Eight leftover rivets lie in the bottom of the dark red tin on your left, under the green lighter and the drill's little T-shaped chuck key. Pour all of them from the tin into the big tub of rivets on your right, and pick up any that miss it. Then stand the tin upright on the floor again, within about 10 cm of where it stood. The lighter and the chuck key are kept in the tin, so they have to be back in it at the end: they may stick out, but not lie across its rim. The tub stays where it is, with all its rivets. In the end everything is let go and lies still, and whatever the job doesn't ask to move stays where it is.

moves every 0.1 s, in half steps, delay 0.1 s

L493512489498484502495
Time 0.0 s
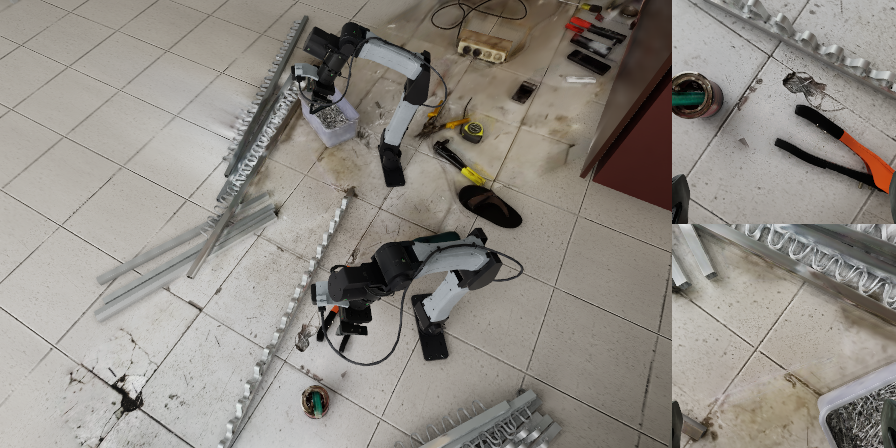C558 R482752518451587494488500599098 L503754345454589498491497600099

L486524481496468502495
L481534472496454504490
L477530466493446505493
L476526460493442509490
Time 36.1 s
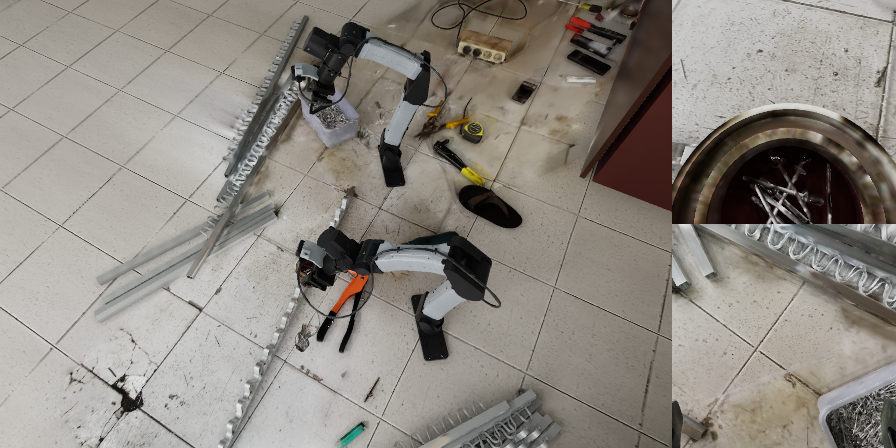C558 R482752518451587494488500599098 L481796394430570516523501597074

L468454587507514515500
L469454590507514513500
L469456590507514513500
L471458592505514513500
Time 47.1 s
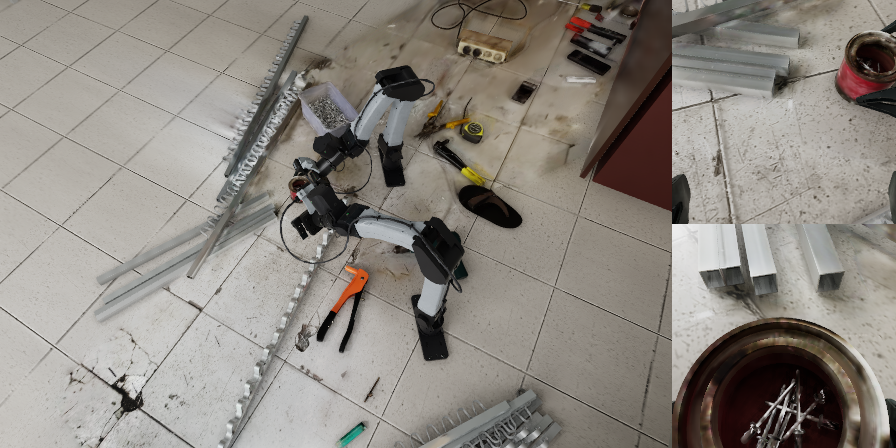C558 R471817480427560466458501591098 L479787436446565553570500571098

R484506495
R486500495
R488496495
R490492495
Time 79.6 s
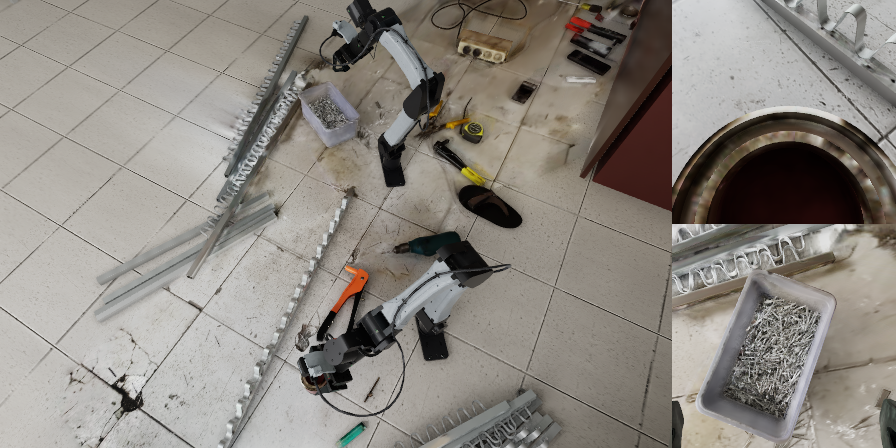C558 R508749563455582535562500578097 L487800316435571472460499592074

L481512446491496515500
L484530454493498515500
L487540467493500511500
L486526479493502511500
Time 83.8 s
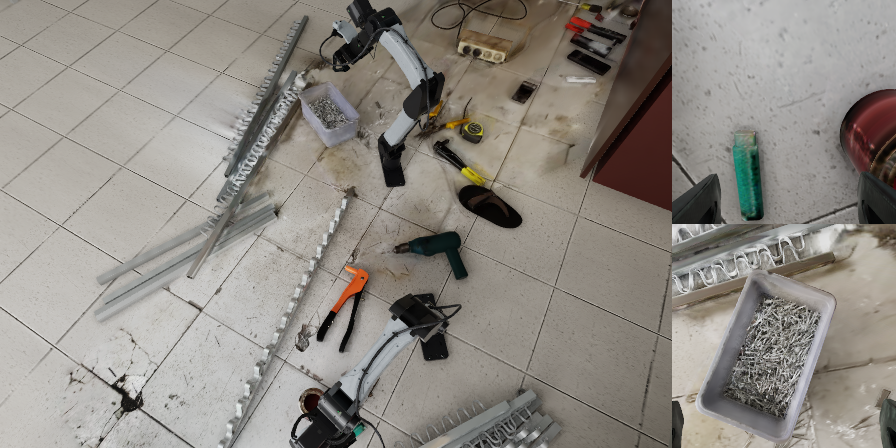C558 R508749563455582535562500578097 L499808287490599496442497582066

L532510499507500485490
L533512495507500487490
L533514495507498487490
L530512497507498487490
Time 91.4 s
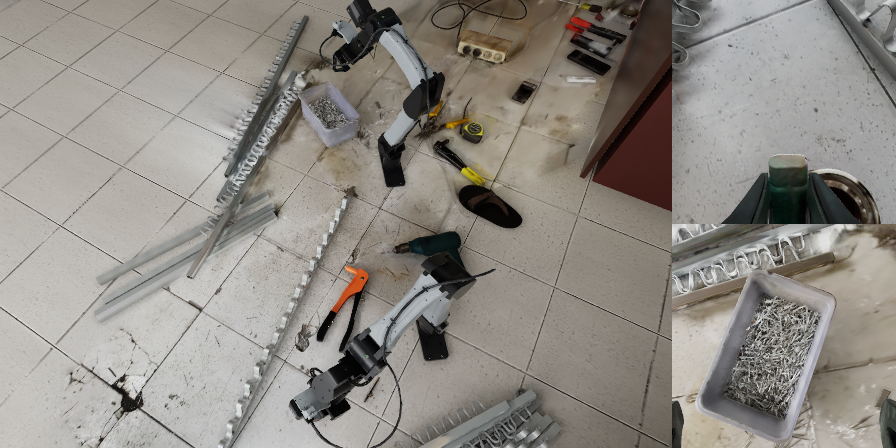C558 R508749563455582535562500578097 L486793295446575462442500582020

L464462497484496523500
L468464495486496521500
L470468495486496521500
L468466495486496519500
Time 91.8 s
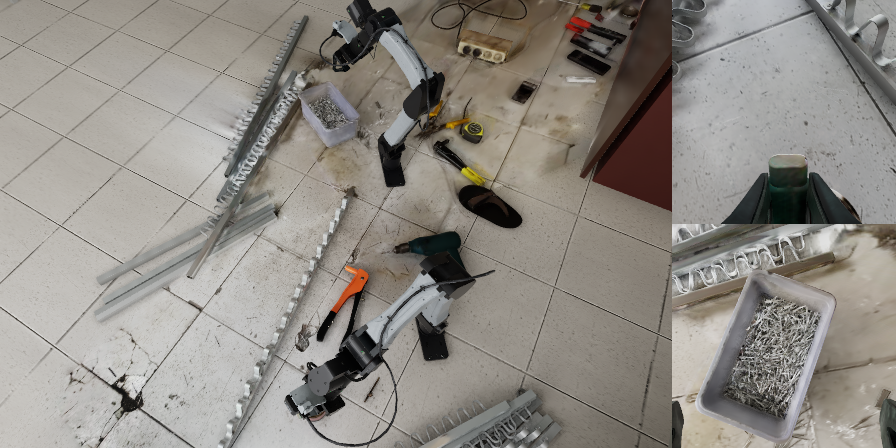C558 R508749563455582535562500578097 L482793296443572460442500581020

L470468495486496519500
L475468492488496517500
L481472488491496515500
L485474489491496513500
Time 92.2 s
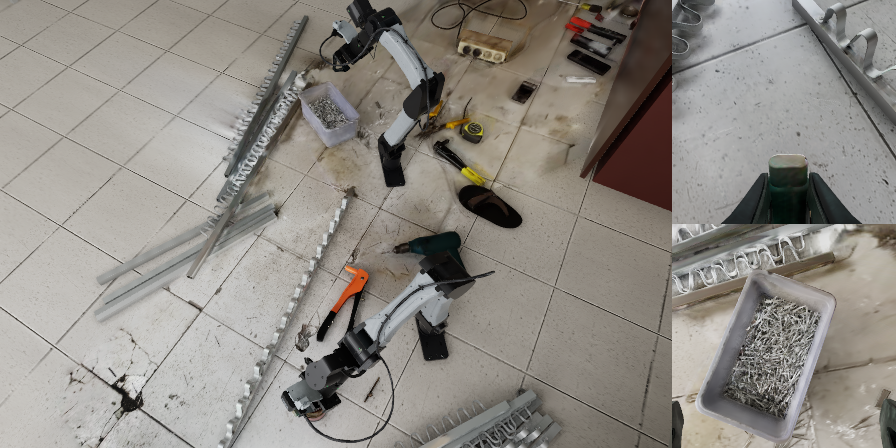C558 R508749563455582535562500578097 L480792297442569458442501581020

L487476489493498513500
L487476491493498513500
L487478491493498513500
L489478493493498511500
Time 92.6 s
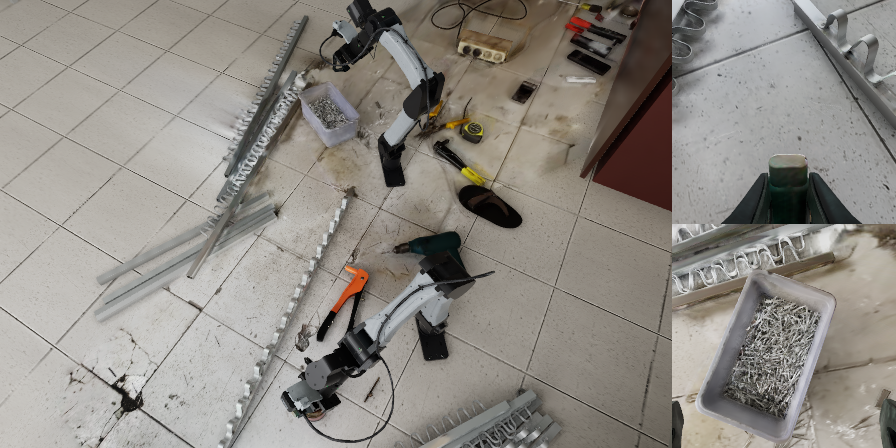C558 R508749563455582535562500578097 L479792296441568457441500581020

L491480493495498510500
L494482495495500506500
L498488500
L500492500
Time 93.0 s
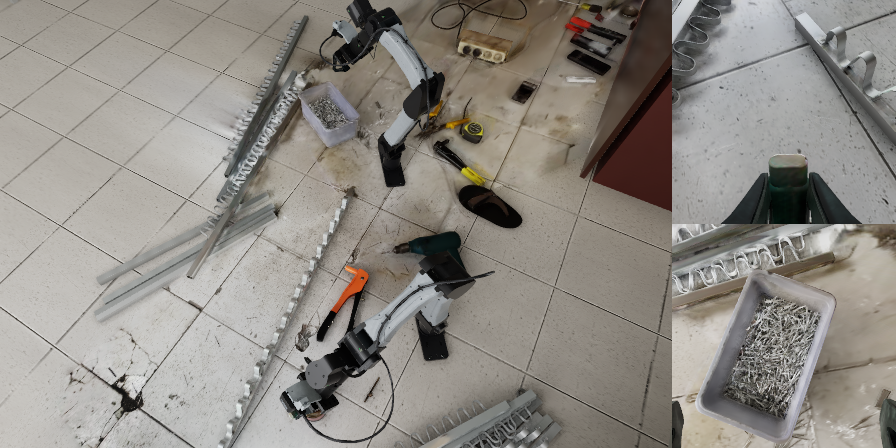C558 R508749563455582535562500578097 L478790295439565455440500580020

L500494502
L502494502
L502494502
L502496500
hold
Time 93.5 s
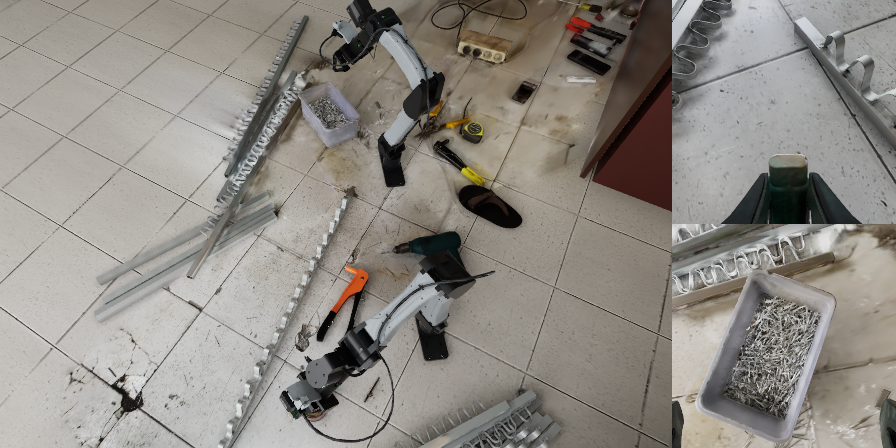C558 R508749563455582535562500578097 L478789295438564454441500580020

hold
hold
L508526505
L515548509
L513546509
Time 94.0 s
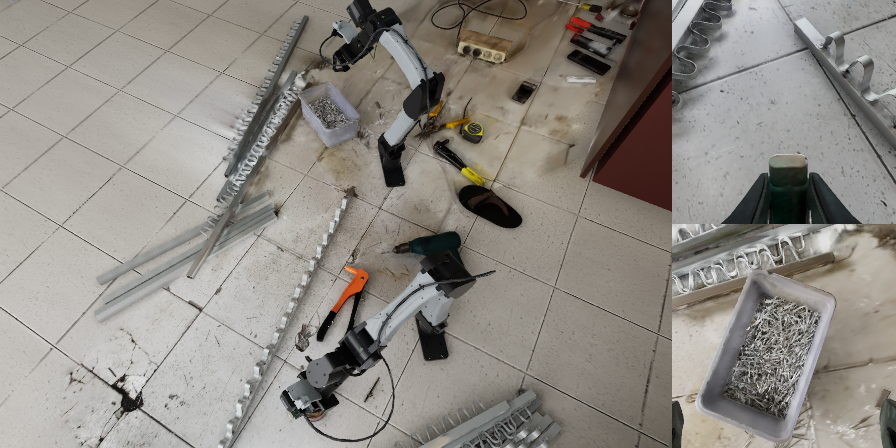C558 R508749563455582535562500578097 L479791296438564454441500580020

L509542507
L502526502495500506500
L502526502495500506500
L502526502
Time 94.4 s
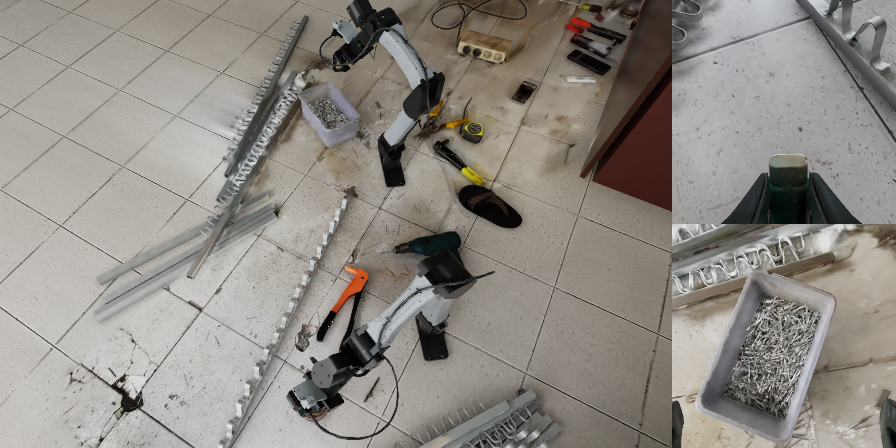C558 R508749563455582535562500578097 L482799298440566455440500580020

L498518500497500506500
L498516500
L498518502
L500520502
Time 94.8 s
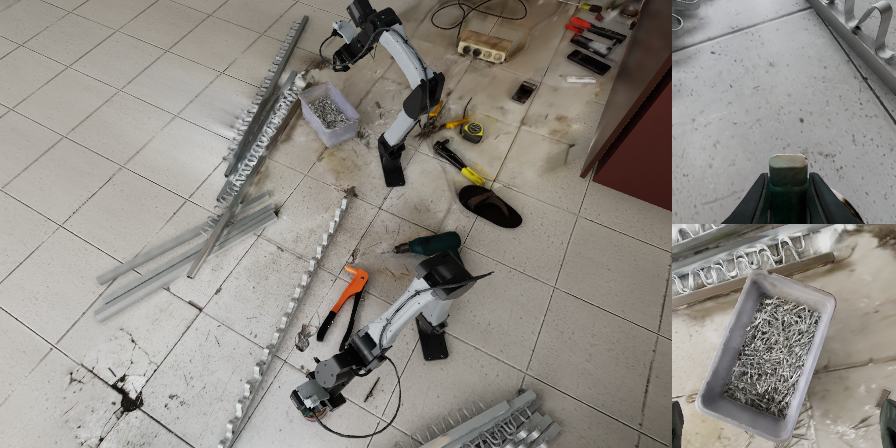C558 R508749563455582535562500578097 L483802299439565455440500580020

L500522502
L500524502
L498522502
L498518500
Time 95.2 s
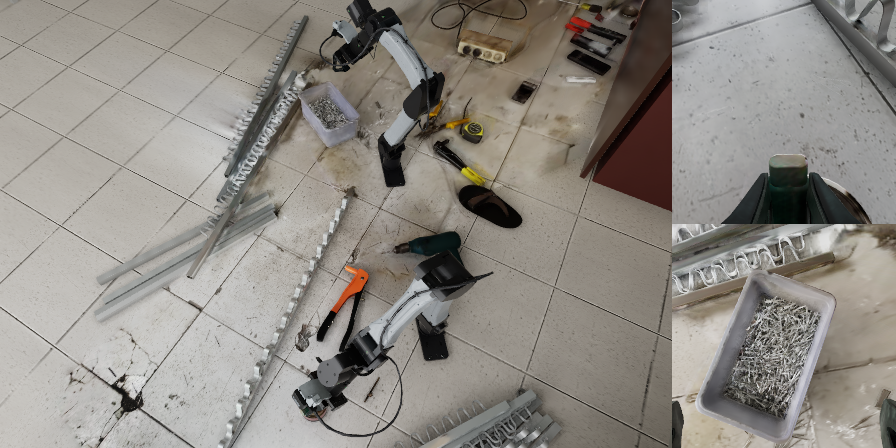C558 R508749563455582535562500578097 L484804299438564454440500580020

L496516500
L498516500
L498518500
L498518502
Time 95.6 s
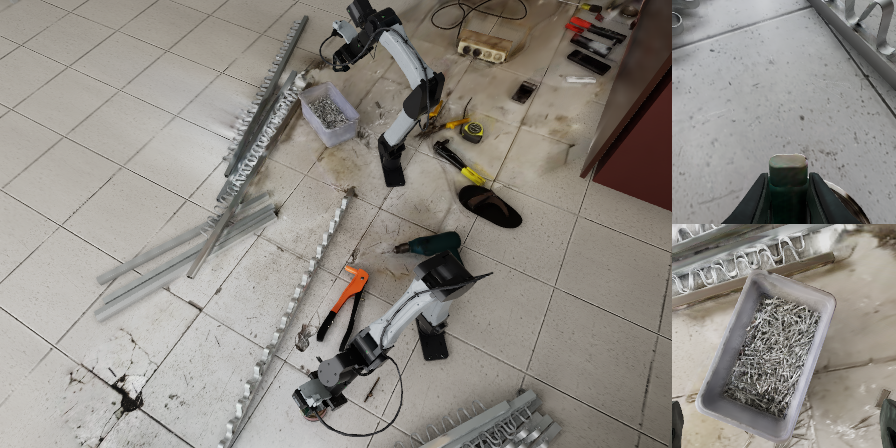C558 R508749563455582535562500578097 L483804299437563454440500580020

L500516502
L500510502
L498504502
hold
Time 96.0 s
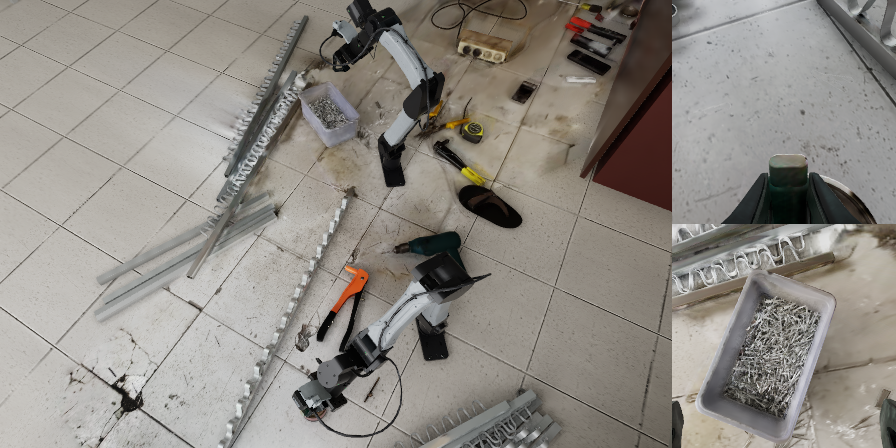C558 R508749563455582535562500578097 L483806299438564454440500580020

hold
hold
hold
L500500500500500500518
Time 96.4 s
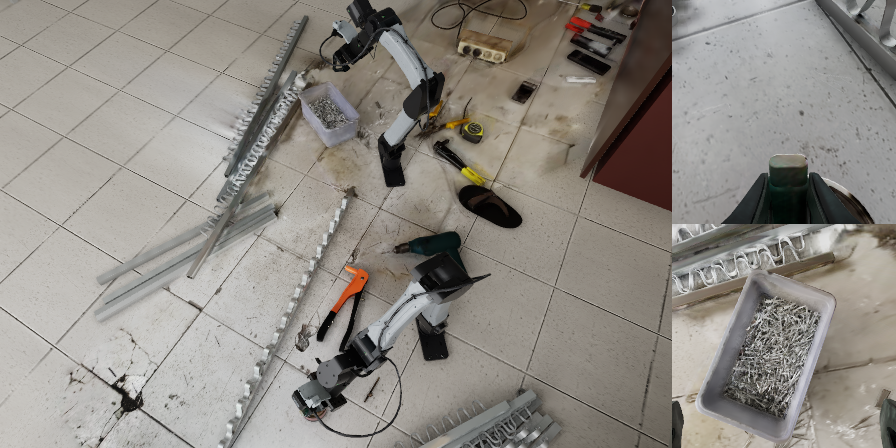C558 R508749563455582535562500578097 L483806299438564454441500580020

L500500500500500500518
L500500500500500500512
hold
hold
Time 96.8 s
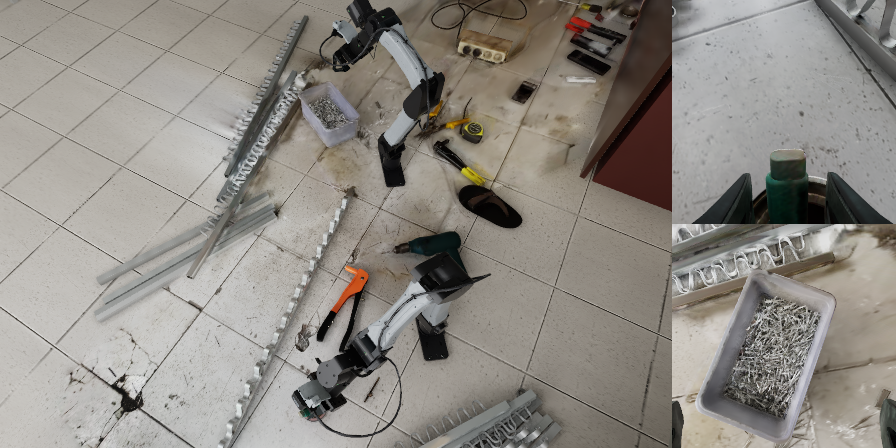C558 R508749563455582535562500578097 L483806299438564454441500580037

hold
L510474505509500489500
L519450512516500477500
L535436517525496468500
L552434521529490467500
L579468532538484461500
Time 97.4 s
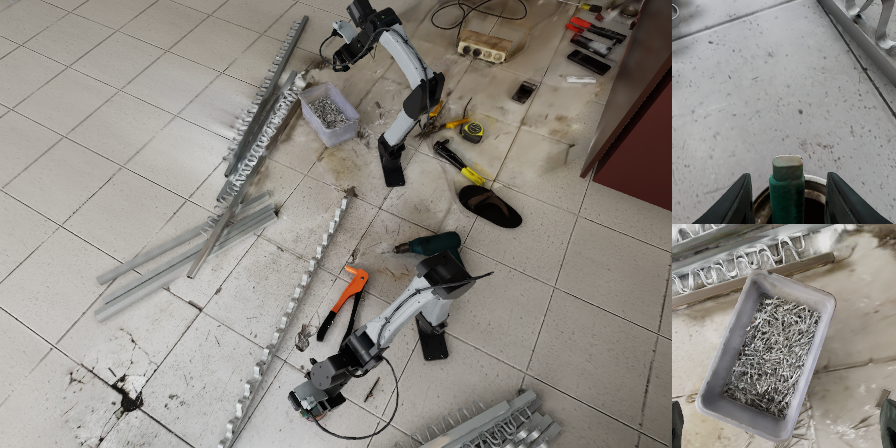C558 R508749563455582535562500578097 L483799299443571458440500580037

L599504539544480456500
L610520543547478454496
L613518539544476456500
L607514538542476458495
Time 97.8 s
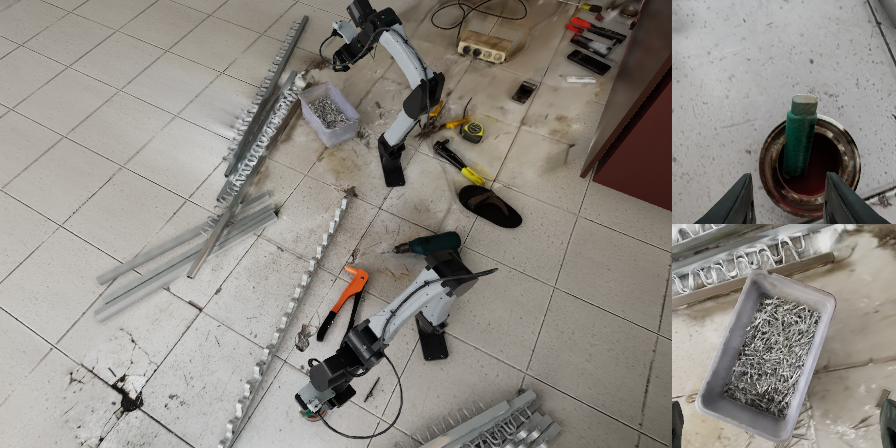C558 R508749563455582535562500578097 L493797303460586468434497575035

L603512538542476460500
L599520537542476460500
L599526539544474460500
L593530541539478466500
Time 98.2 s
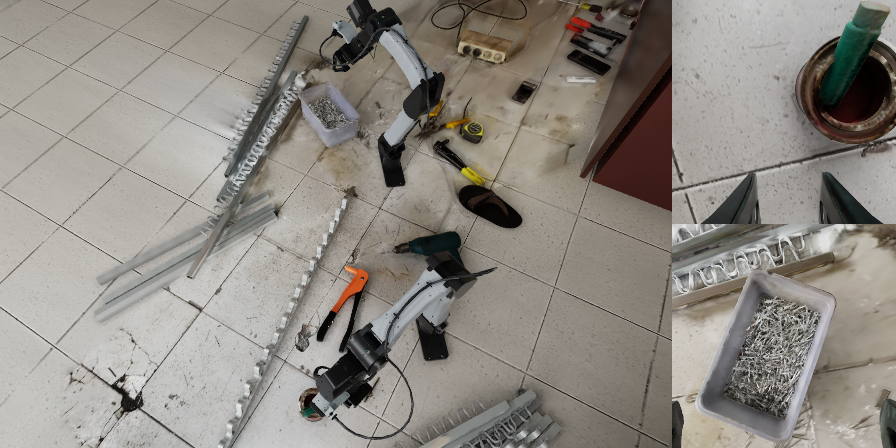C558 R508749563455582535562500578097 L506799306479596480425497566032

L583528538531484471500
L571522535524488478500
L555518529520492484500
L550518529517492486500
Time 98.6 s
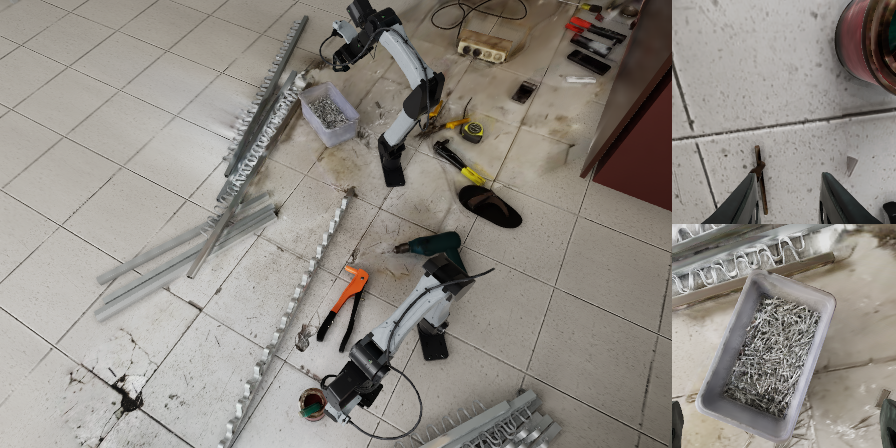C558 R508749563455582535562500578097 L515804308490599490420498560032

L544516526515494487500
L542518526515494487500
L540514524515494487500
L536512521513494489500
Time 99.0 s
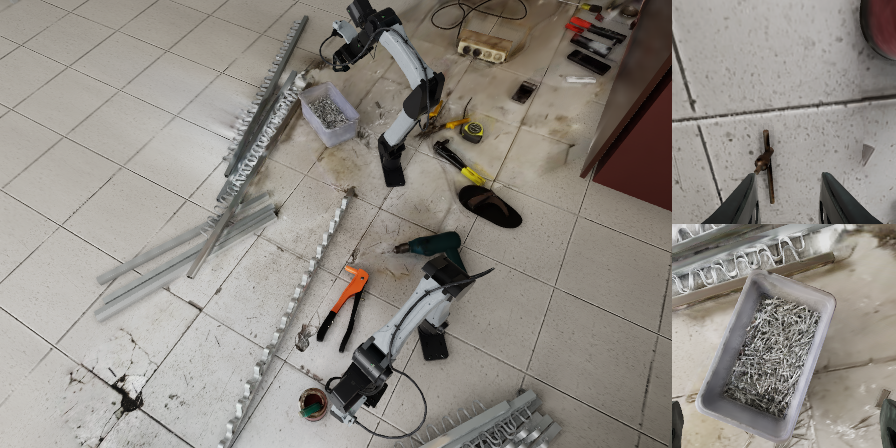C558 R508749563455582535562500578097 L518806310494600493418499558032

L536512521513494489500
L538514524513494489500
L534512521513494489500
L528508519511496491500
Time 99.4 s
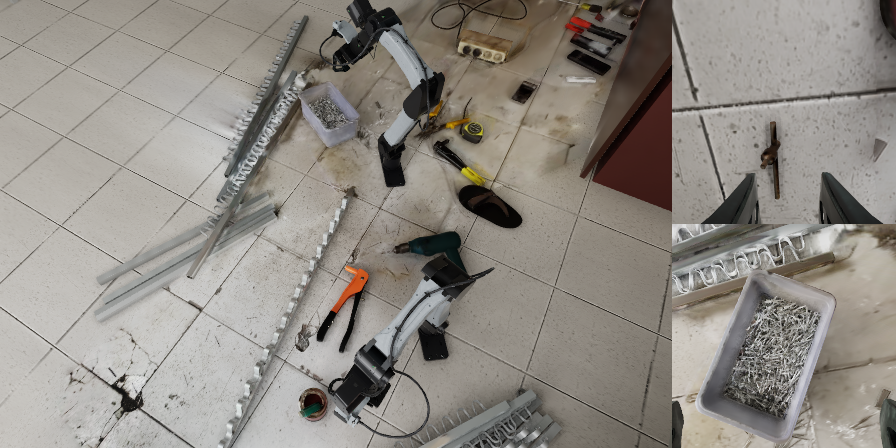C558 R508749563455582535562500578097 L521808311496600496417499556032

L524504518511496493500
L522502518511498493500
L523502516511498493500
L521502516509498493500
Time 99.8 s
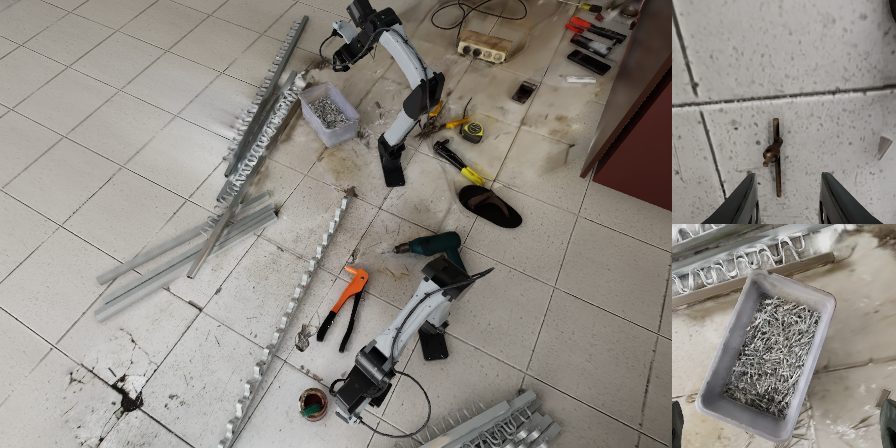C558 R508749563455582535562500578097 L521809311497600496417499556032

L521500516509498493500
L519500516509498493500
L517500514507498495500
L509500509504500496500
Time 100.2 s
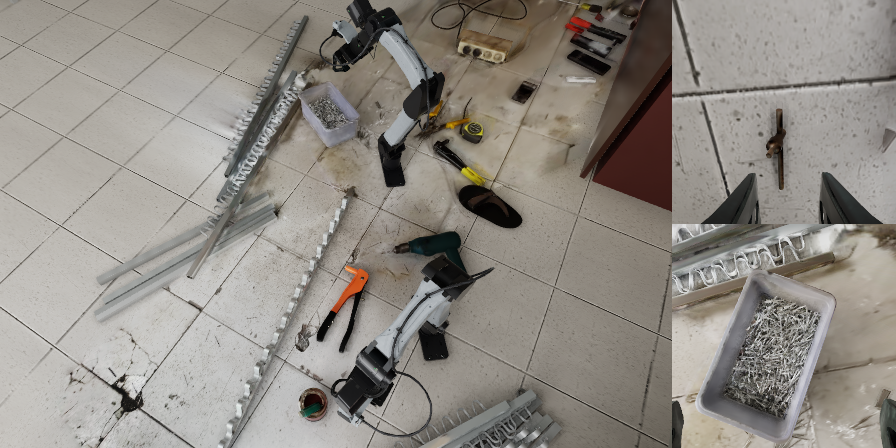C558 R508749563455582535562500578097 L523809312499600499417500555032

L506500505
hold
hold
hold
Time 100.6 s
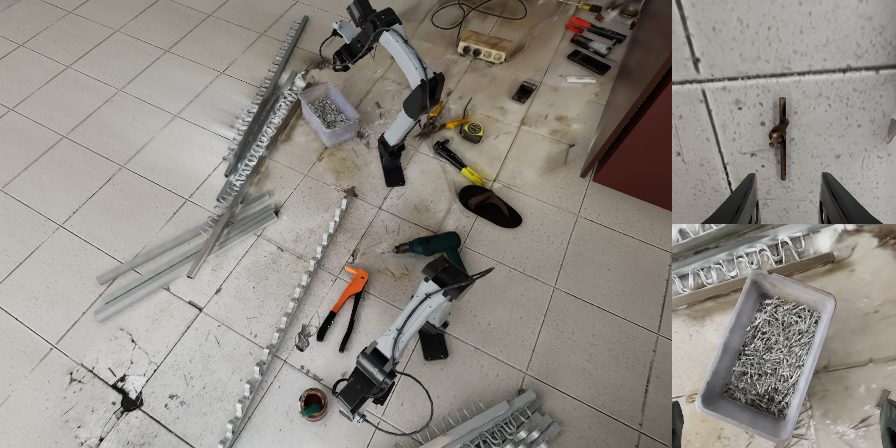C558 R508749563455582535562500578097 L524809313500600501416500555032

hold
L502520496500498500500
L505534492
L503536490
L497534488
L491530485495500506500
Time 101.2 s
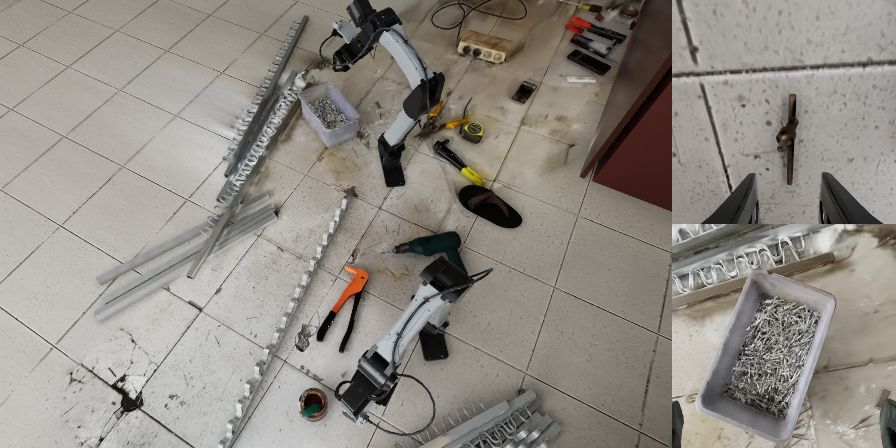C558 R508749563455582535562500578097 L526813314502600503416500554032

L491530487495500506500
L491528487496500504500
L489520487496502504500
L489518487496502504500
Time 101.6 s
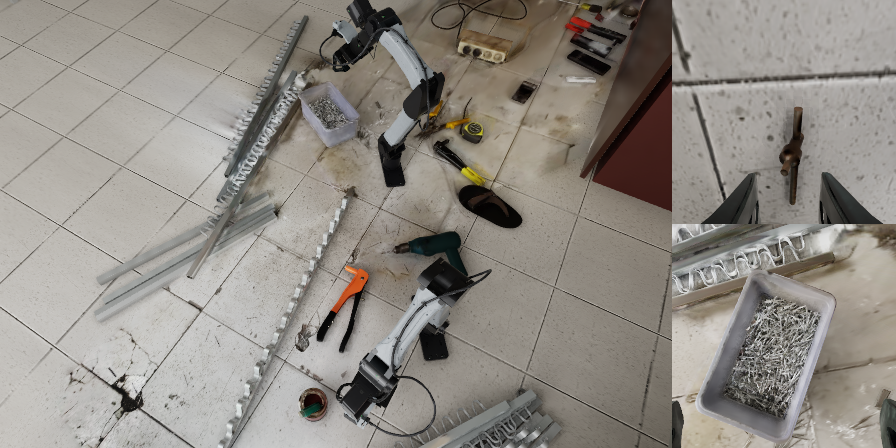C558 R508749563455582535562500578097 L527818313502600503415500553032

L489518489496502504500
L493522491
L493520491
L493514491
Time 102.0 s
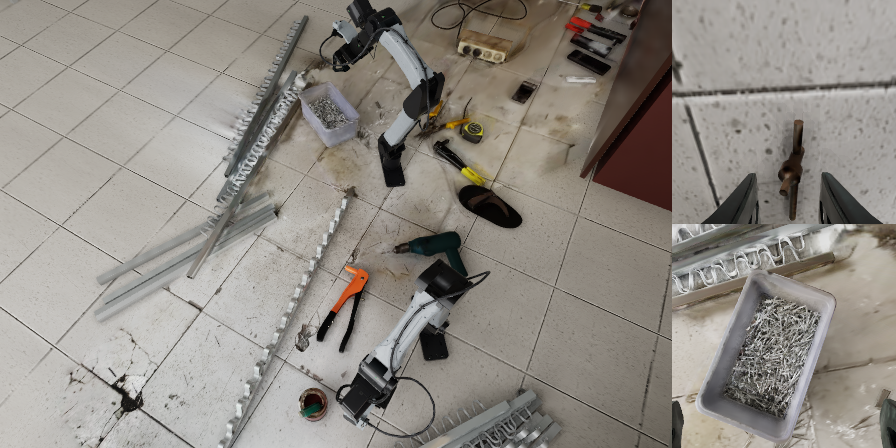C558 R508749563455582535562500578097 L527820313501600502415500553032

L491508489
L491506491
L493504491
L493504493
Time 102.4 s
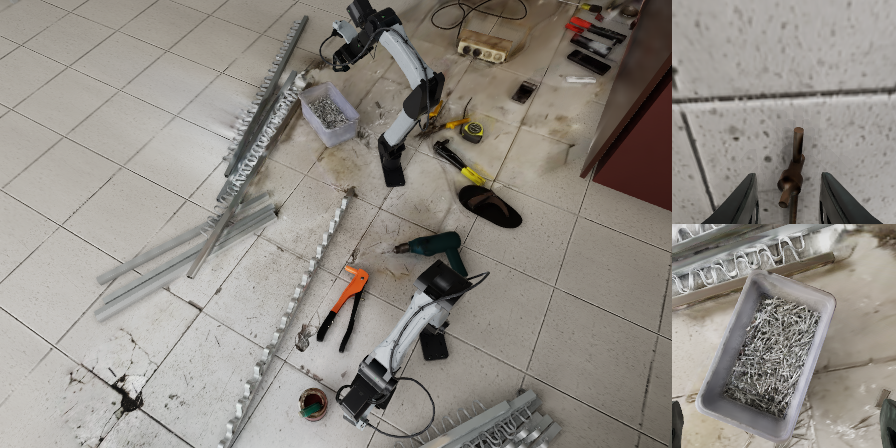C558 R508749563455582535562500578097 L526821313501600502415500553031

L495504493
L495504493
L496502496
hold
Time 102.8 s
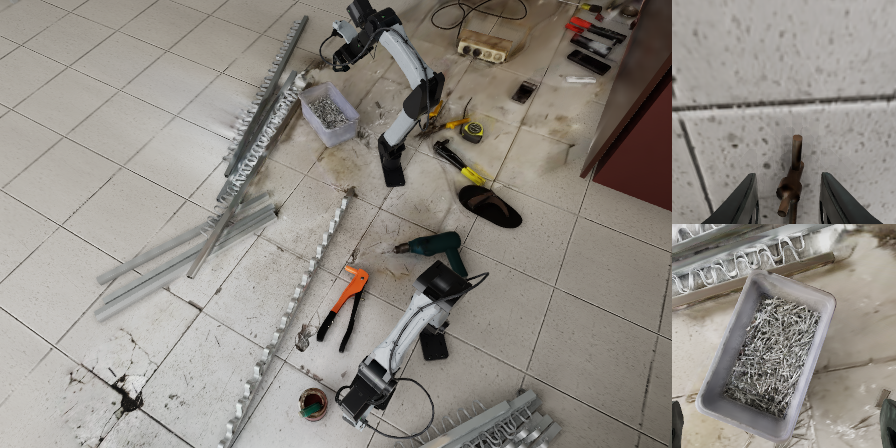C558 R508749563455582535562500578097 L526822312500600501415500553031

hold
hold
hold
L500498500500500500495
L500498500500500500495
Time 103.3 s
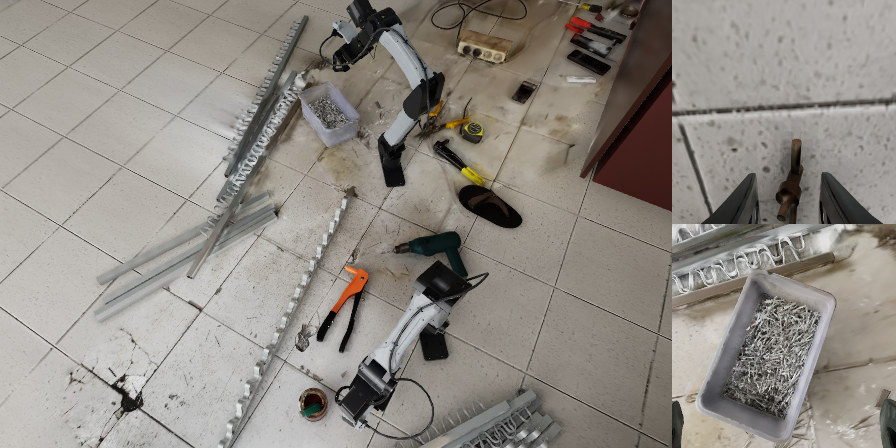C558 R508749563455582535562500578097 L525822312500600501416499554030

L500500500500500500490
L500500500500500500490
L500500500500500500490
L500500500500500500491
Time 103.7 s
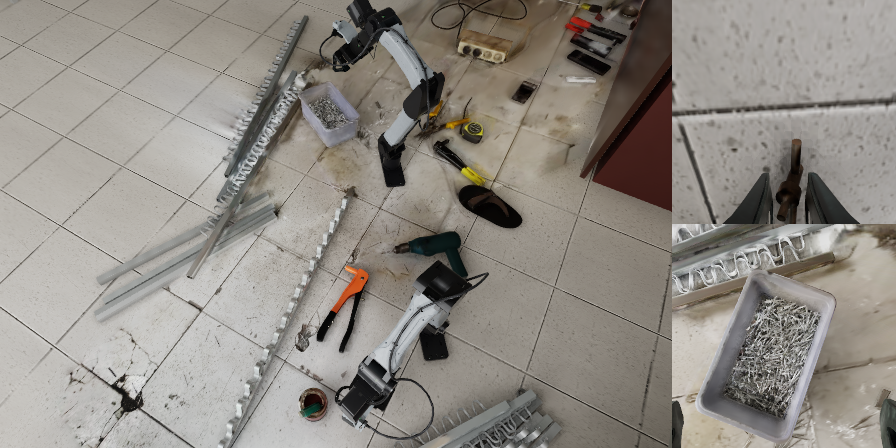C558 R508749563455582535562500578097 L525822312500600501416499554018

L500500500500500500492
L500500500500500500494
L500500500500500500495
L500500500500500500495
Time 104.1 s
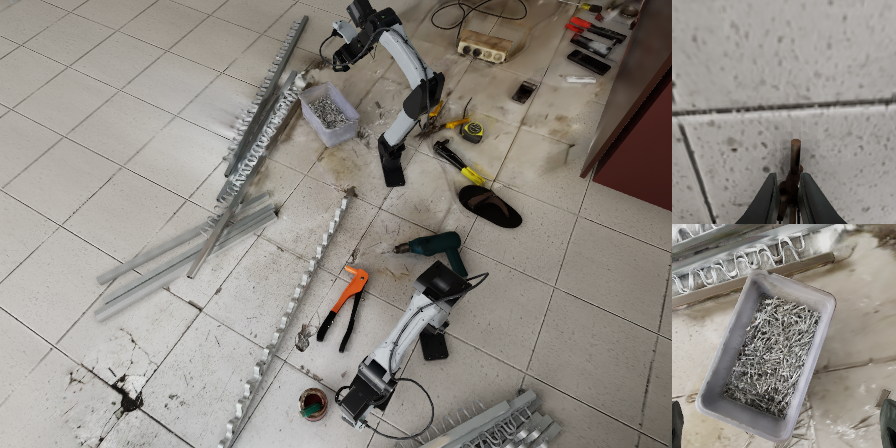C558 R508749563455582535562500578097 L525822312500600501416499554012

L500470500494502503505
L500442498489504509500
L496416498483508514500
L490400497478510520500
